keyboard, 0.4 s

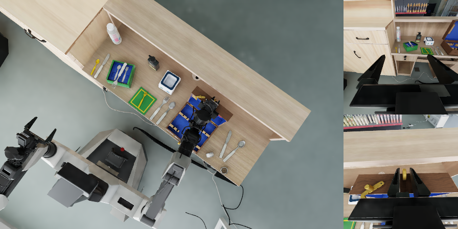R 219 1225 215, 60 34 72, 77 -1 -64, 24. L -603 1215 94, 51 9 85, 86 1 -52, 105. Camera 1499, 0 99 12, 100 0 0

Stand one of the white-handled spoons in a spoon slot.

R> a12 r14 s17
